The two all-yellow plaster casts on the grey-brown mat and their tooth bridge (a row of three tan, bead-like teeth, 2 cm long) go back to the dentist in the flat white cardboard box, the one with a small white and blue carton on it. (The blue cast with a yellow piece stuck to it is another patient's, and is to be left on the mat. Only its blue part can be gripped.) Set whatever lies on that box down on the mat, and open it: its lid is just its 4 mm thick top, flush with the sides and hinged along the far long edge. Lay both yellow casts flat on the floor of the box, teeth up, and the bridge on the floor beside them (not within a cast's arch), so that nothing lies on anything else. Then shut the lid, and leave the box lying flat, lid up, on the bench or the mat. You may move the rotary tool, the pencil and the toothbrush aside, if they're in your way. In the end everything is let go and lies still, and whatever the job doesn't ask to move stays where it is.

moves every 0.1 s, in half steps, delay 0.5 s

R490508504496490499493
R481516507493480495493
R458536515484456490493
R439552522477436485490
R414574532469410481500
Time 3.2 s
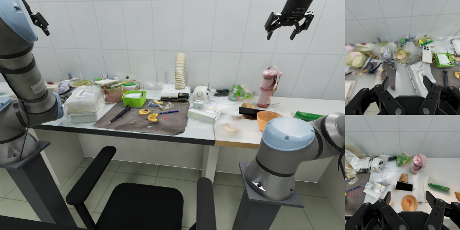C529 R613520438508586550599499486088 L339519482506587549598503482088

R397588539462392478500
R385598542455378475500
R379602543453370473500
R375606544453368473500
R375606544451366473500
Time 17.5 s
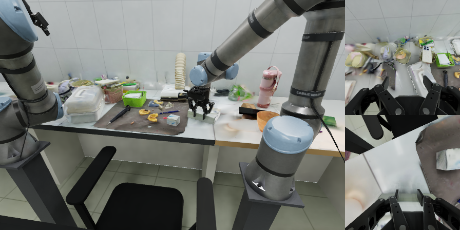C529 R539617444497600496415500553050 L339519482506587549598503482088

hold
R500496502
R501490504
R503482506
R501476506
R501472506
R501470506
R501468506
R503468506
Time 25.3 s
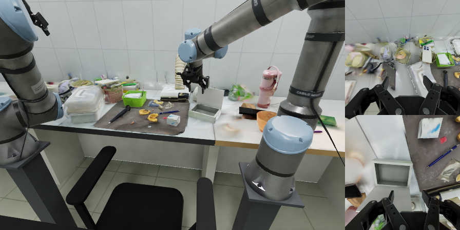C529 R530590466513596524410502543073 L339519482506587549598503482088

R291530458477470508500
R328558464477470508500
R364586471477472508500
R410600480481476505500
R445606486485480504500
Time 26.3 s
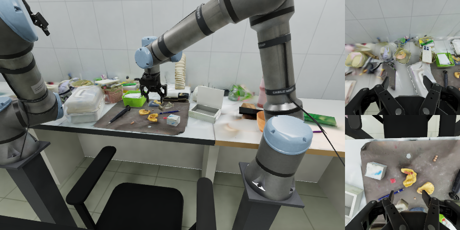C529 R476605456501600503401501514073 L339519482506587549598503482088

R502510500
R502506500
R502504500
hold
hold
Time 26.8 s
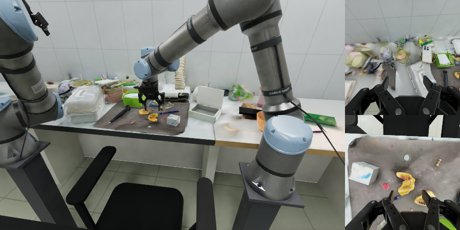C529 R475612456500600500401500510073 L339519482506587549598503482088

R502510498500498498500
R502516498500496498500
R502522498500494500500
R502526498500492500500
R502528498
R500528498
R500528500
R500530500
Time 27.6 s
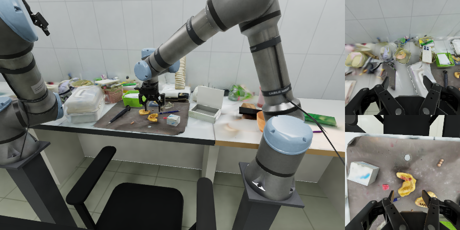C529 R475614456500600499400500509073 L339519482506587549598503482088

R500528500
R500528500
R500520500
R500514500
R500508500500500500460
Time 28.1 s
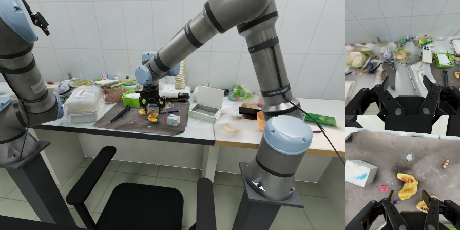C529 R475618456500600500400500507073 L339519482506587549598503482088

R500502500500500500460
R500500500500500500460
hold
R500498500500500500460
R500498500500500500460
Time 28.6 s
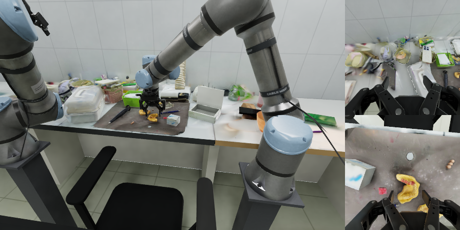C529 R475621456500600500400500506073 L339519482506587549598503482088

R500498500500500500460
R500498500500500500460
R500480500
R500464500
R500434500
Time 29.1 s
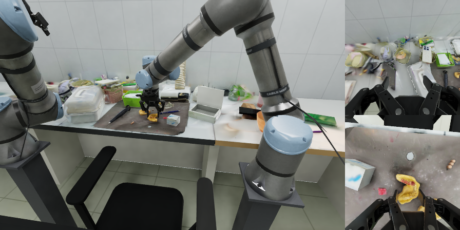C529 R475622456500600500400500506056 L339519482506587549598503482088

R496406501
R504372501
R514344500
R565360500500504500490
R615386500500508500490
R662424499500512500490
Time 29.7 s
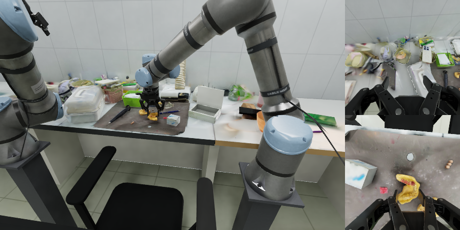C529 R476617455500600499400500506055 L339519482506587549598503482088

R694456498500514500490
R712476497500514500490
R720488496500514500490
R722494495500514502490
R724496495500514502490
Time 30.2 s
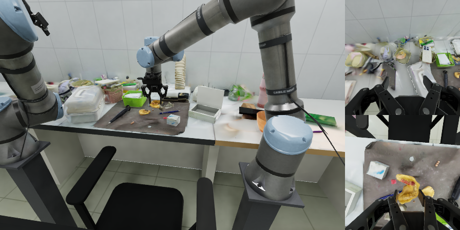C529 R484598456500600499400500508055 L339519482506587549598503482088

R724498495500514502490
R724498495502514500490
R703516500502512500490
R683536507502510500490
R636558515500508500490
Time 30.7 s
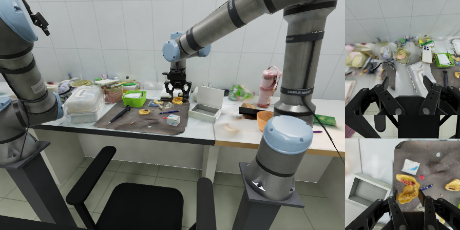C529 R517595455500600499401500516055 L339519482506587549598503482088

R594576520
R558572519
R533566517
R518544511
R509528507
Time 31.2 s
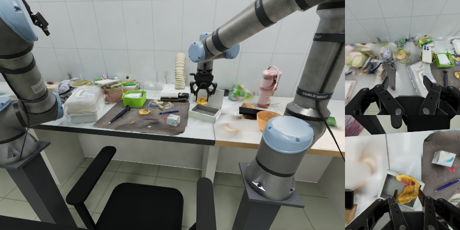C529 R547598456500600499402500522055 L339519482506587549598503482088

R505514503
R502506502
hold
hold
hold
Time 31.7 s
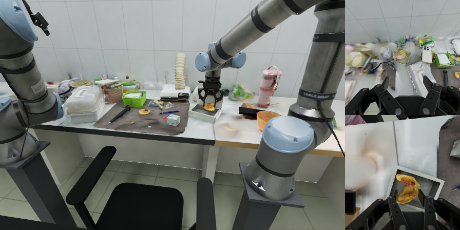C529 R555608458500600499403500524055 L339519482506587549598503482088

R498508502
R496516503
R496516503
R496522503
R498524502
R498526500
R498528500
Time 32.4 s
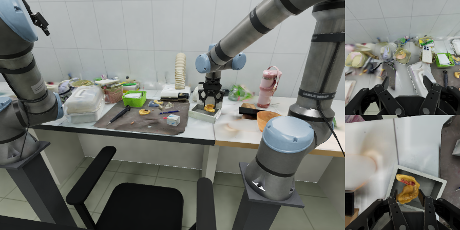C529 R555609459500600499403500524055 L339519482506587549598503482088

R498530500
R500530500
R500532498
R502532498
R502530498
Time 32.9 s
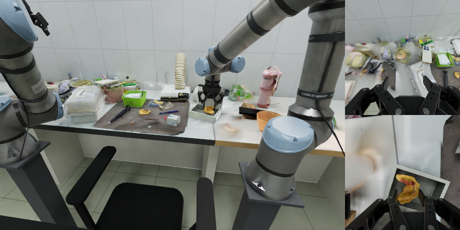C529 R555612459500600499403500524055 L339519482506587549598503482088

R502528498
R502522498
R502514500
R500508500500500500514
R500502500500500500507
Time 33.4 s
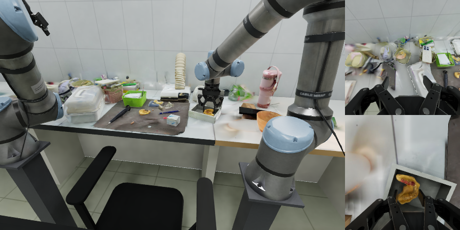C529 R555617459500600499403500524055 L339519482506587549598503482088

R500500500500500500507
R500500500500500500507
R500500500500500500505
hold
hold
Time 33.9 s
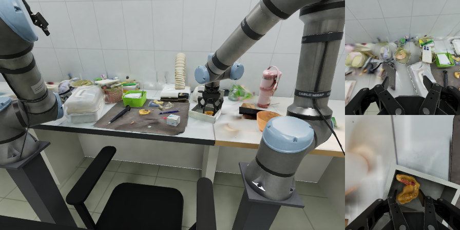C529 R555619459500600499403500524056 L339519482506587549598503482088

hold
R500484500
R500466500
R498438498
R496412499
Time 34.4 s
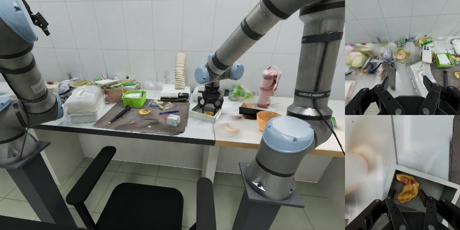C529 R555619459500600499403500524062 L339519482506587549598503482088

R485382492
R473358486
R426374492505470503506
R384396498505438507506
R341432507507410509506
R312458516508390511506
R297478520510382511500
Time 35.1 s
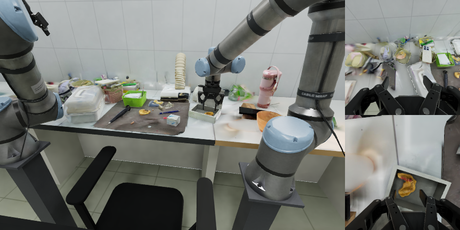C529 R554608458500600499403500524062 L339519482506587549598503482088

R287490522510378511500
R281494525510376513500
R279496525510376513500
R279498525510374513500
R279498523510374513500
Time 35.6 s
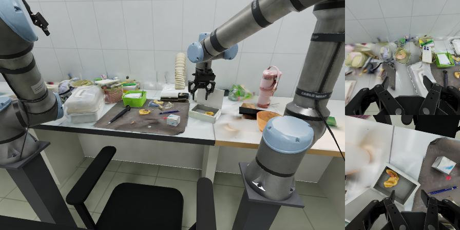C529 R531596459495600501402496478068 L339519482506587549598503482088

R279498523510374511500
R279500523510374511500
R283504522510374511500
R289510521510374513500
R327540517508378511500
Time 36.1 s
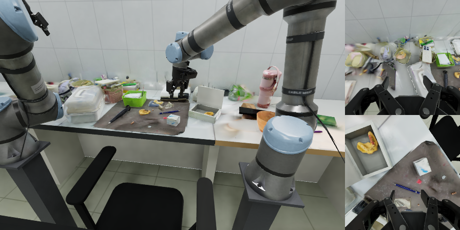C529 R501595463489599501431493428068 L339519482506587549598503482088

R362566514508384511500
R410586508507400509500
R446596503506416509500
R470584501505436507500
R484570501503452506500
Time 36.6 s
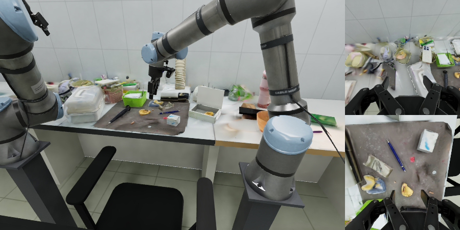C529 R469596467483599497491495401068 L339519482506587549598503482088

R492548499503470504500
R498530500502482502500
R500516500500490500500
R500508500
R500504500
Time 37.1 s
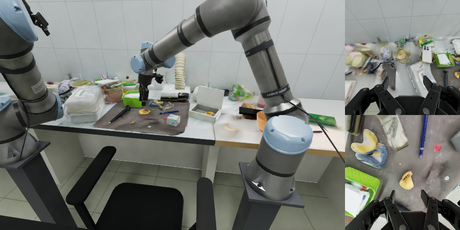C529 R457609468482598491538499408068 L339519482506587549598503482088

hold
hold
hold
hold
hold
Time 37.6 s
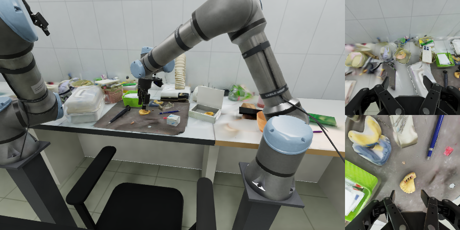C529 R457612467482598491544499410068 L339519482506587549598503482088

hold
R500508500
R502514498
R502522498
R502526498500498500500
R502530498
R500530498
R500532498
R500532498
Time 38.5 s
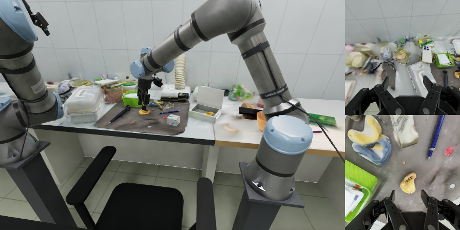C529 R457613468482598490544499410068 L339519482506587549598503482088

R500530498
R502530498
R502522498
R500516498
R500508500500500500460
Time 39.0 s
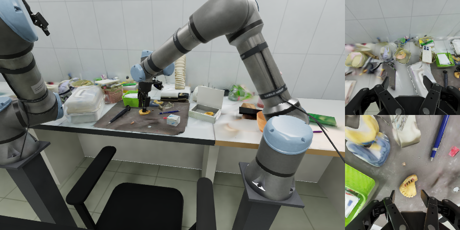C529 R457618467482598490545499410068 L339519482506587549598503482088

R500504500500500500460
R500502500500500500460
hold
R500500500500500500460
R500500500500500500460
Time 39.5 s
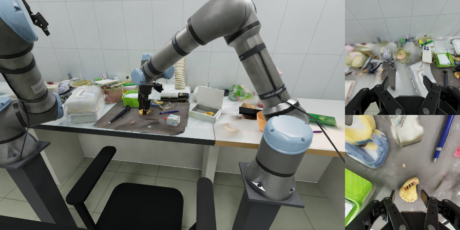C529 R457621467482598490545499411068 L339519482506587549598503482088

R500500500500500500460
R500500500500500500460
R500482500
R500464500
R500432500
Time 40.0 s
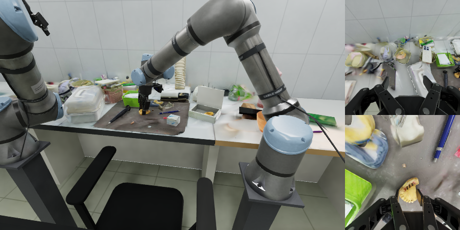C529 R457621467482598490545499411048 L339519482506587549598503482088

R500402500
R512368498502504502490
R524342498502508502490
R578364496502540502490
R627394494500572500490
R673434491500598500490
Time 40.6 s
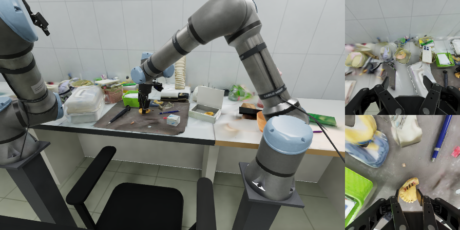C529 R457615467482598490545499411048 L339519482506587549598503482088

R703464490500614500490
R719480488500622500490
R729490488500626500490
R733494485500628500490
R735498485500630502490
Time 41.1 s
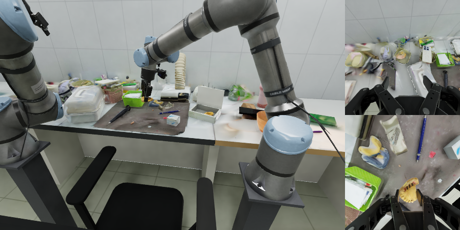C529 R470597467480598495521499402048 L339519482506587549598503482088

R735498485500630502490
R735498485500630502490
R715512490500620500490
R695526493500608500490
R646552499502578500490
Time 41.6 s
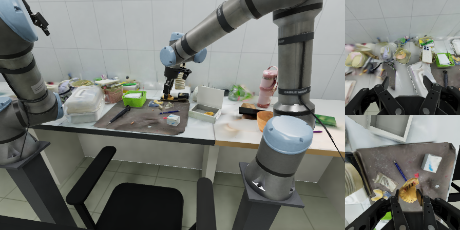C529 R501595465481598507463499407048 L339519482506587549598503482088

R602572506502550500490
R562572508502528500490
R538568508500514500490
R521548507500506500490
R511530504
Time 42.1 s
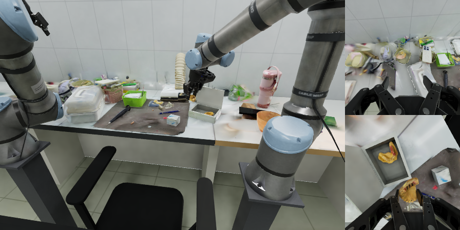C529 R535598464489598517414499449048 L339519482506587549598503482088

R506516501
R502508500
R502504500
hold
hold
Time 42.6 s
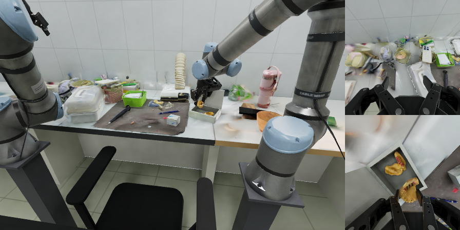C529 R541607465491598518410499457048 L339519482506587549598503482088

hold
R502508500500502500490
R504516497
R504518497
R502522500
R502524500
R500526500
R500528500
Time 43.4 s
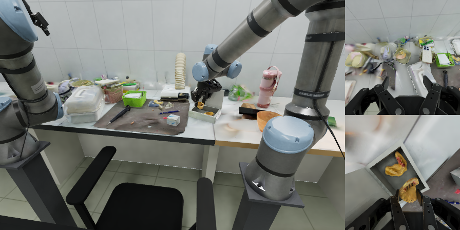C529 R542608465491598518410499457048 L339519482506587549598503482088

R500530500
R500530500
R500530500
R500530500
R500530500
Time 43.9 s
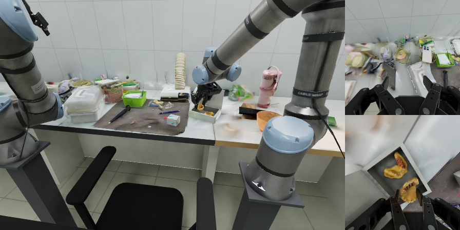C529 R542612465491598518409499457048 L339519482506587549598503482088

R500530500
R500522500
R500514500
R500508500500502500514
R500502500500502500507
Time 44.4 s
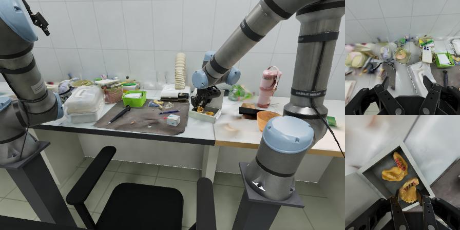C529 R542616465491598518409499458048 L339519482506587549598503482088

R500500500500502500507
R500500500500500500507
R500500500500500500505
hold
hold
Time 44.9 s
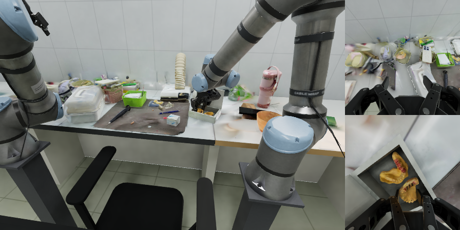C529 R542619465491598518409499458049 L339519482506587549598503482088

hold
R500482500
R500464500
R499432496
R497404494
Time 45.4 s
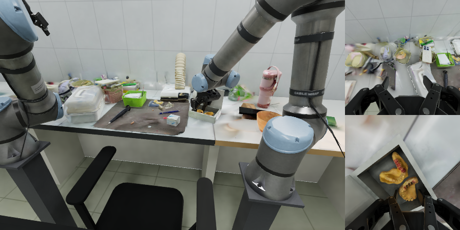C529 R542619465491598518409499458055 L339519482506587549598503482088

R475376484500504500475
R454354475500508500475
R403378463500522500475
R359410453500536500490
R322444447500546500487
R297470445500552500500
R284484443500556500500
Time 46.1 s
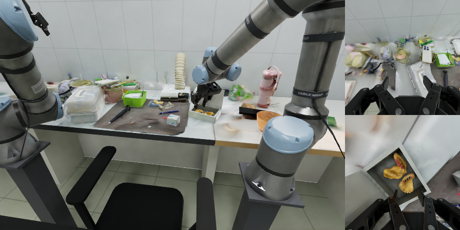C529 R540606464491598518409499459055 L339519482506587549598503482088

R278492442500558498500
R276496440500558498500
R276498440500558498500
R276498440500558500500
R274498441500558500500
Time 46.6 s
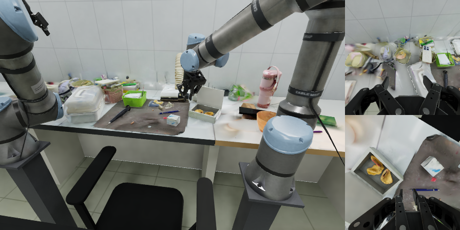C529 R513595456496598519402499482029 L339519482506587549598503482088

R274500441500558500500
R274502441500558500500
R303532446500558500500
R333562454500560500500
R384586468500552498500
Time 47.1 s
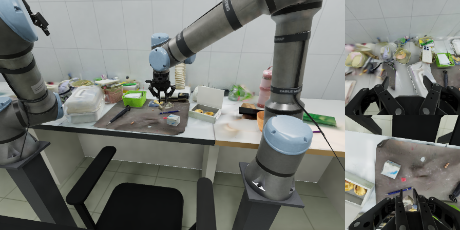C529 R483595449501598519400500509029 L339519482506587549598503482088

R428602479500544498500
R460592488500534498500
R481578493500524500500
R489552496500516500500
R495530497500510500500
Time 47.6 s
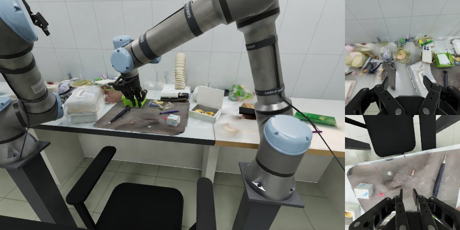C529 R452601441508598517409500541029 L339519482506587549598503482088

R498518498
R500508498
R500504498
hold
hold
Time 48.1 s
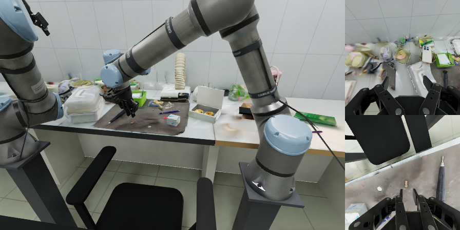C529 R448611440510598516415500552029 L339519482506587549598503482088

hold
R500508500
R502514500
R502522500
R502526502
R502528502
R502530502
R502530502
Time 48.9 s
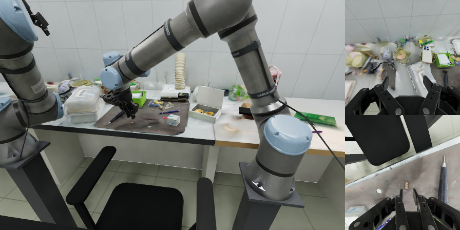C529 R448613439511598516415501553029 L339519482506587549598503482088

R502530502
R502530502
R502528502
R502522502
R500514500
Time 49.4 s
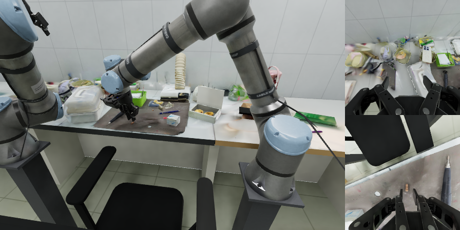C529 R448617439510598516415501553029 L339519482506587549598503482088

R500508500500500500471
R500504500500500500471
R500502500500500500471
hold
R502500500500500500484
